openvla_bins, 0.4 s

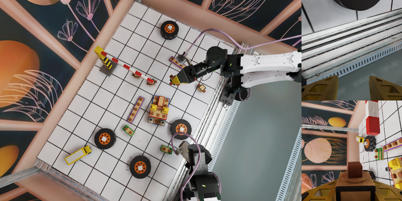R 104 -82 707, -90 41 13, 12 -6 99, 31. L 223 248 761, 30 -10 95, 55 -79 -27, 31. Camera 924, 0 -18 -98

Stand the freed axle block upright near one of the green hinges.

123 180 114 76 115 60 50 92 79 99 220 134 161 89
